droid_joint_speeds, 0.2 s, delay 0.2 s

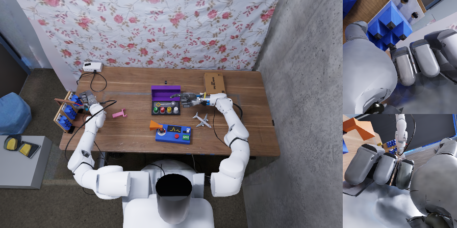R joints -3 -32 -61 -45 66 -17 73, 557 -38 259, -54 73 42, -30 -64 71, 67, tips -67 -126 230, -65 -207 232, -21 -142 134, -1 -145 130, 17 -145 120. L joints 37 48 25 -76 122 -9 -34, 604 633 117, -1 100 -2, 100 1 0, 51, tips -81 138 217, -83 204 217, -35 150 115, -16 152 116, 7 158 113. Camera -142 16 1306, 49 -2 -87, 0 -100 2

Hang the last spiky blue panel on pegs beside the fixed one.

[0.00, 0.00, 0.00, 0.00, 0.00, 0.00, 0.00, 0.26, 0.000, 0.000, 0.000, 0.000, 0.000, 0.000, 0.000, 0.000, 0.000, 0.000, 0.000, 0.000, 0.000, 0.000, 0.000, 0.00, 0.00, 0.00, -0.01, 0.00, 0.00, -0.01, 0.75, 0.000, 0.000, 0.000, 0.000, 0.000, 0.000, 0.000, 0.000, 0.000, 0.000, 0.000, 0.000, 0.000, 0.000, 0.000]
